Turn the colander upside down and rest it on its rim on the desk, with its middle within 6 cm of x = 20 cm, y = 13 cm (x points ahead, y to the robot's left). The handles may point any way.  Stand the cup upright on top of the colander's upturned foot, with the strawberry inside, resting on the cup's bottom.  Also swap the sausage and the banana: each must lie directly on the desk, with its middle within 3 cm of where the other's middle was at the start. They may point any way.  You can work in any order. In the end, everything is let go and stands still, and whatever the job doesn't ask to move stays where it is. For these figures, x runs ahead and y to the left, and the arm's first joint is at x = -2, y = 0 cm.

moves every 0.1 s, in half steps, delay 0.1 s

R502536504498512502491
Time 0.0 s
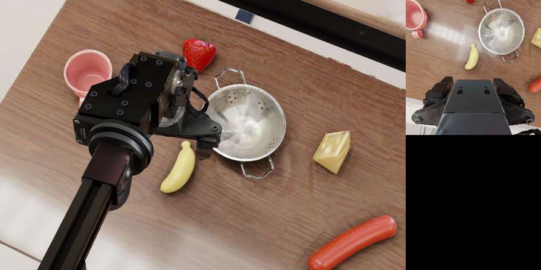C568 R493659313502600505402501518056

R504572506496524506491
R504608506491534509494
R506628504489540509500
R506606504491528507500
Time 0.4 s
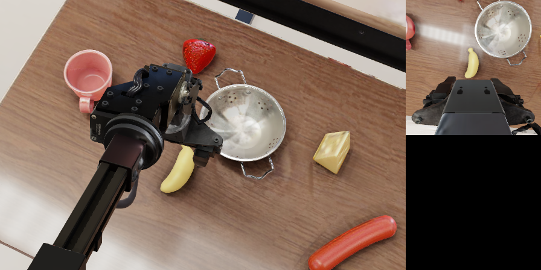C568 R494676316500600503407499536048

R506578502494516506500
R506540500498510502500
R504516496498506502500
R504504496
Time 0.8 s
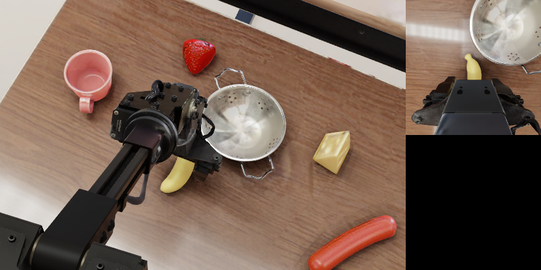C568 R494686316498600499409499541048

R504502498
R504502498
R504502498
hold
hold
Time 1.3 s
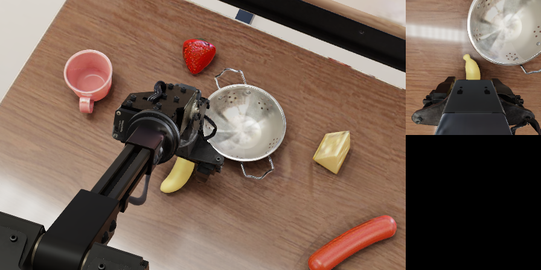C568 R495686316498600500409498542048

hold
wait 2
R496520502
R494538502
R492540499500498500500
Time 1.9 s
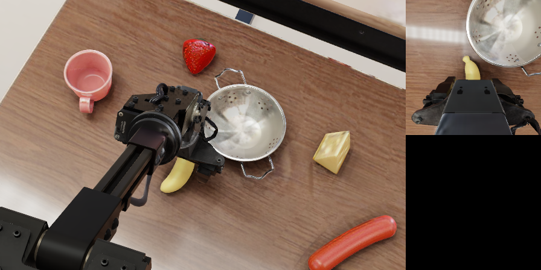C568 R495689316498600501410498543048

R490532499
R494516502500498500462
R494506502498498500462
R494500504500498500475
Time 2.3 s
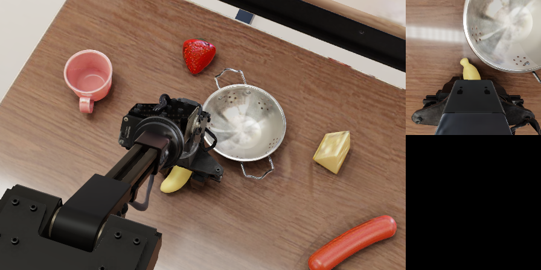C568 R495694316498600500410498544023

R494498504500498500488
R496498504500496500488
R494498504500496500488
R496498504
hold
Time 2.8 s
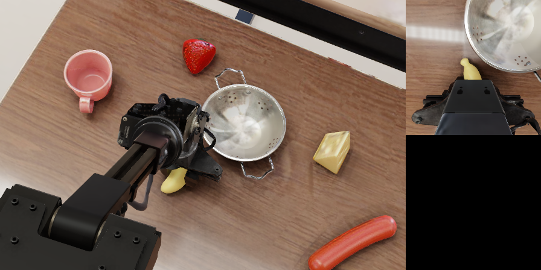C568 R494694316498600500410498543022

hold
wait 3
R502474498
R504448498
R519414491
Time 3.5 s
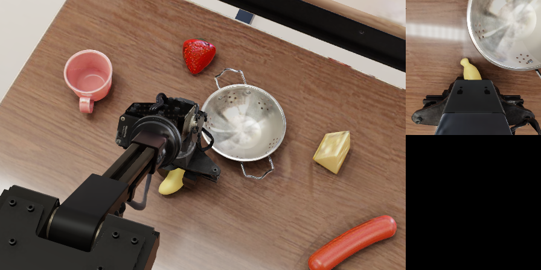C568 R493691314497600497410498543022

R535392490
R574420471506500498490
R604460451
R617492436500508498490
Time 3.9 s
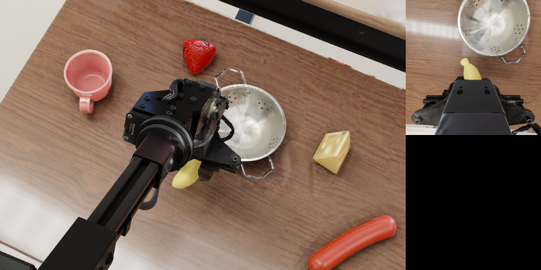C568 R504677310496600499408497539022

R613506433500508498490
R582544449500506498490
R552578465
R526580478
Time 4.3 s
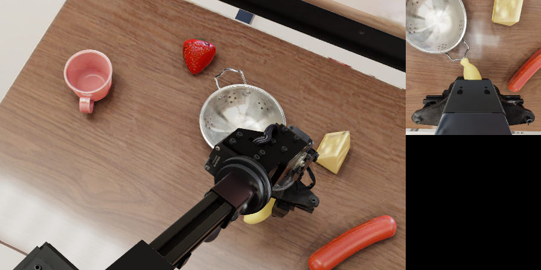C568 R520683303499600502409498542022

R511566481
R509542489
R507530488
R507516490500500498518
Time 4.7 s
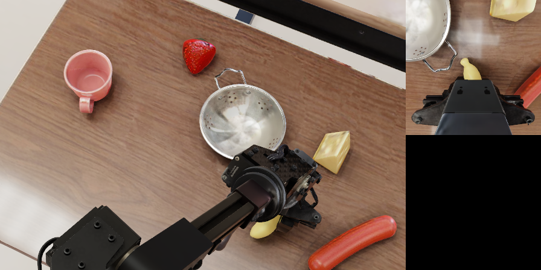C568 R521692301497600501410497543022

R507506490498500498518
R507502492498500500514
R507500492
R506502494
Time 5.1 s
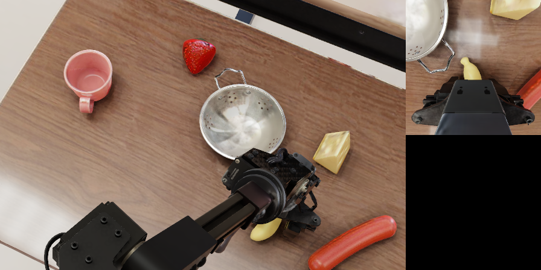C568 R521693301498600500409498542039

R506502494
R504500494
R502500496
hold
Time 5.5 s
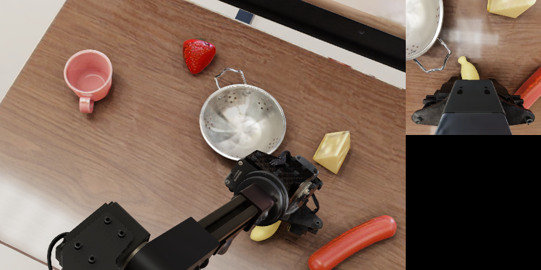C568 R521693300498600500410498543039

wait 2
R504466500
R506432500
R538424495502532498511
R575428491504566494511
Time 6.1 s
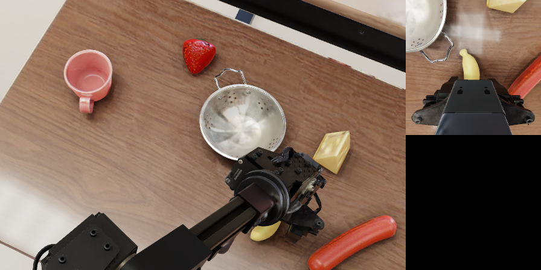C568 R523685299496600498412497548043

R596470478502586494507
R604506475502590494500
R578530477500560498500
R553540484500530500500
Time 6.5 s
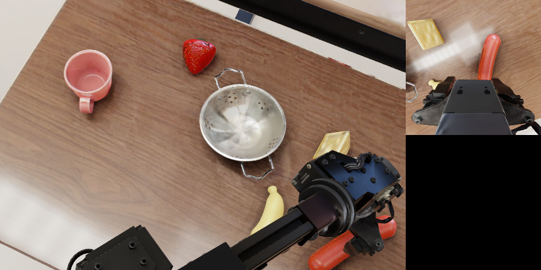C568 R541683294499600501450499586050

R524522494500512500500
R510508501502506500500
hold
hold
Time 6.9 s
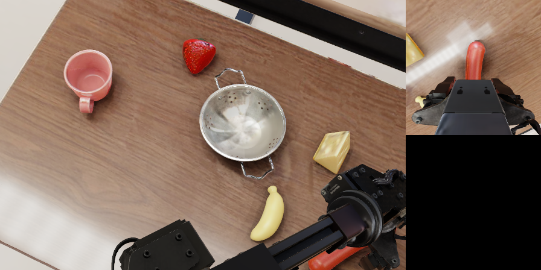C568 R544686294499600501453499588050

hold
hold
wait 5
R496522498
R492540495498500502500
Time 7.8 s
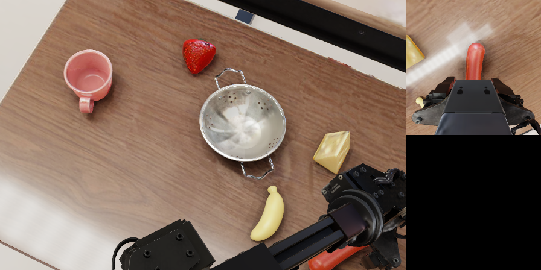C568 R545687294501600502454498589050

R488544495496500506500
R488536495
R492520495498500502463
R494508498500500502463
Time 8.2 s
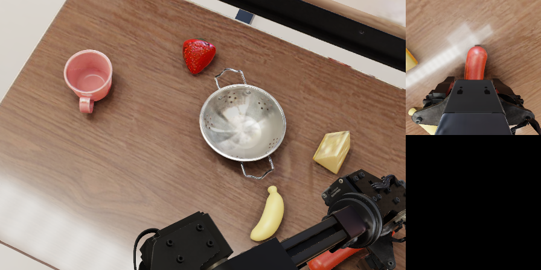C568 R544693294499600501455499589031

R494504498500498502475
R494502498498498502488
R494502498498498502488
R494504498500498502488
R494502498
R496502498
R496502498
hold
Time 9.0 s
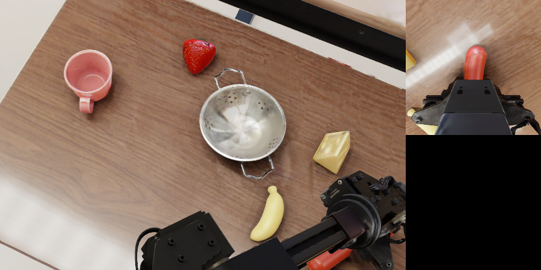C568 R544693294499600501455499589024

hold
R492474503500496502490
R485444507500494502490
R450430527498476502490
R420420551500458498490
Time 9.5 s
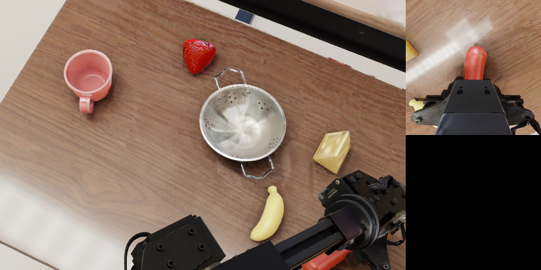C568 R540687293496600499451499587024

R398426563502444500490
R396430563504442498490
R394434559504442498490
R392434561504438498490
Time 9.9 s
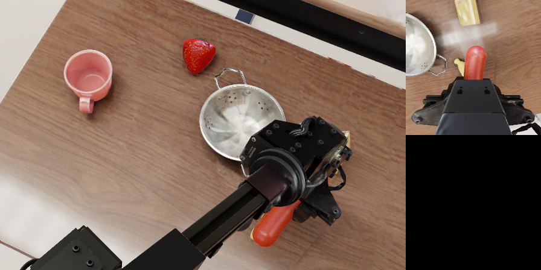C568 R519675304496600496422499562024

R390436563506436496490
R388438561508436497490
R406494550508450499490
R429552539508466499490
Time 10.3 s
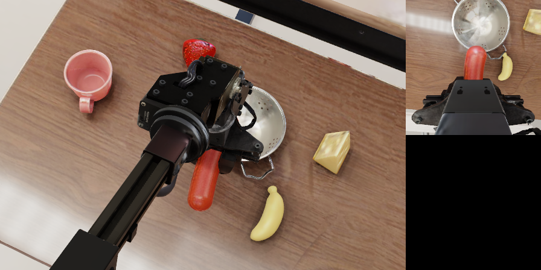C568 R499667314498600497404499527024

R458592523504484500490
R471612510498494502490
R482596505
R484572505
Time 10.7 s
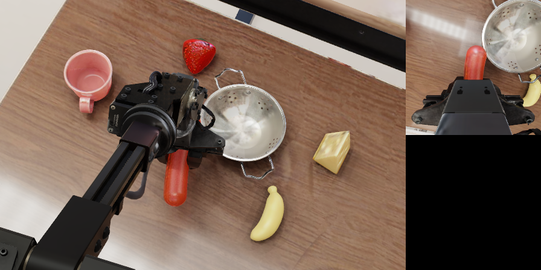C568 R493688317498600499402499519024

R487546507
R492530505
R494512506502500500518
R495504508504500500518
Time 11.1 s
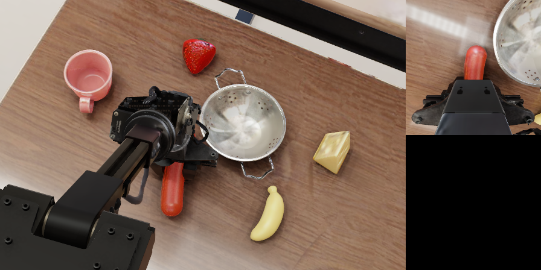C568 R493693317498600499402498519028

R494502506502500500513
R495498508
R495498508
R498498506
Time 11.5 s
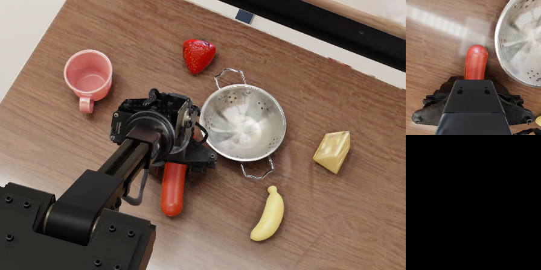C568 R492693317498600499402498519041

R499498508
R500498506
hold
hold
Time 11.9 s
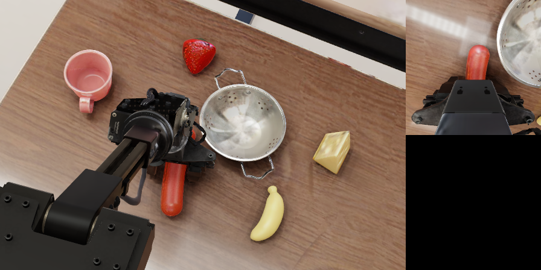C568 R492693317498600499402498519041

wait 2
R502470500
R504442498
R533422484500506500500
R564412474504510498500
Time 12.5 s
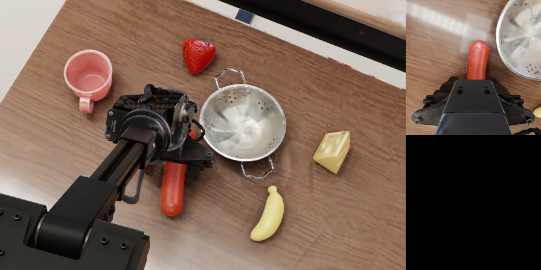C568 R492686316497600496402498520041

R599444453504520498507
R616478440504528498507
R608510437500526498500
R598526440500522498500
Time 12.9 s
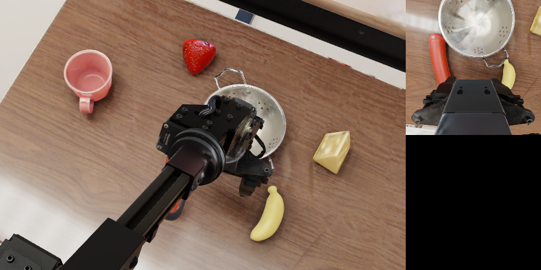C568 R513680306497600500407497536047

R567534458500512498500
R540540471
R517524485
R509510489
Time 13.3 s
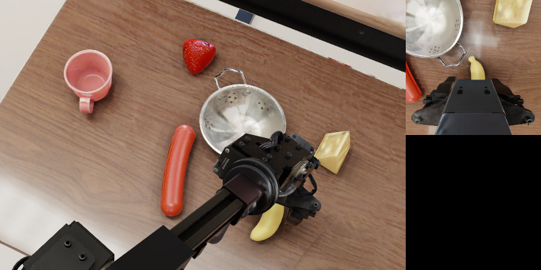C568 R520686302498600501408498540047

R507502490
R507500490
R507500492
R507500492
R504500494
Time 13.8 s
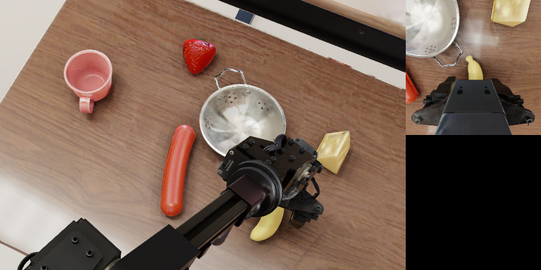C568 R521686302498600500408498540047

R502500496
hold
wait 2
R498518498
R500536498
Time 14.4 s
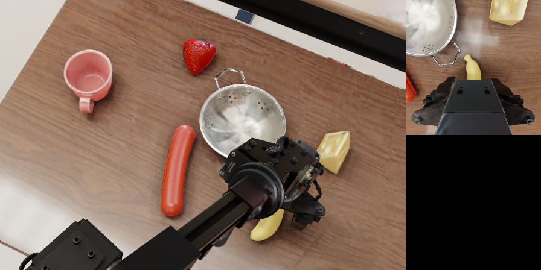C568 R521687302499600501408498539047

R498542498
R498532498
R498516500500500500463
R498506500500500500463
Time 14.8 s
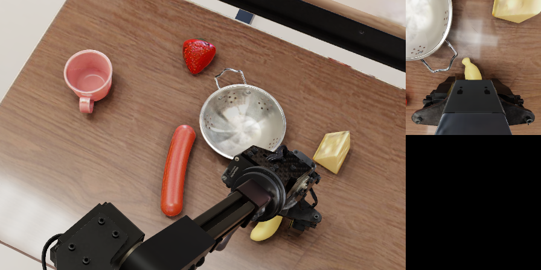C568 R521693301498600500408498539035

R500500500500500500475
R500500502500500500488
R500502500500500500488
R500500500500500500488
hold
